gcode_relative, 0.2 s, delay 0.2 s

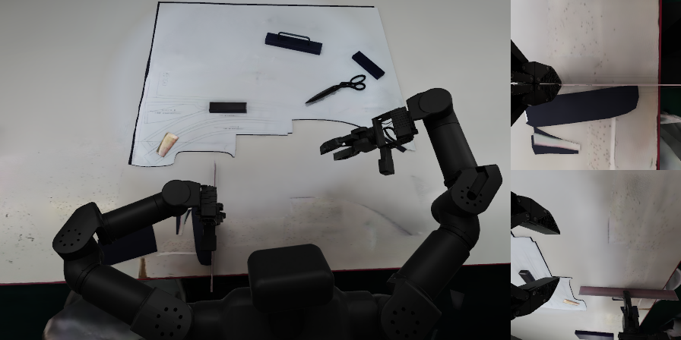R 480 -194 190, 0 69 -73, 0 73 69, 72. L 302 200 31, 0 7 -100, 2 100 7, 3. Camera 52 52 1141, 37 -1 -93, -4 -100 -1

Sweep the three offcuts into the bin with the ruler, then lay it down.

T2 G91 G1 X-3.9 Y41.5 Z-0.4 A0.0 B-0.3 C0.4 S1.4
